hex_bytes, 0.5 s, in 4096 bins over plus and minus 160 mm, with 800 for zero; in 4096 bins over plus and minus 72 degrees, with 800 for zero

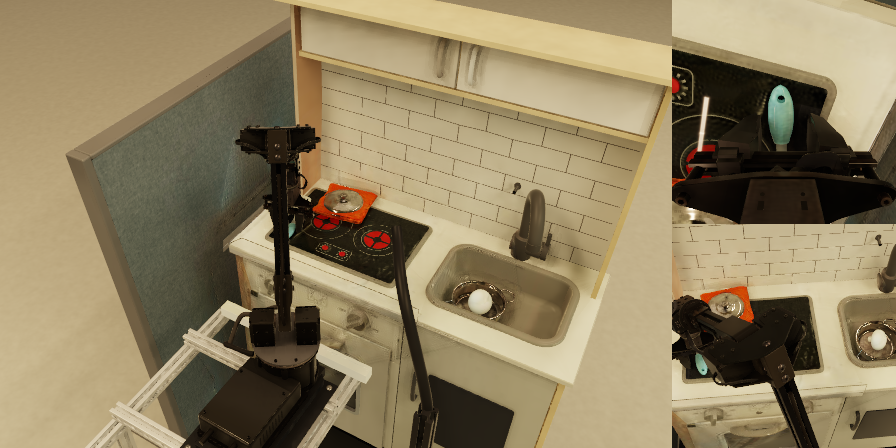R -93 786 952, -1 100 1, -96 -1 27, 34. Camera 809, 0 64 77, 100 0 0

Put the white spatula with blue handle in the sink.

7FD80A7FF80080080051D
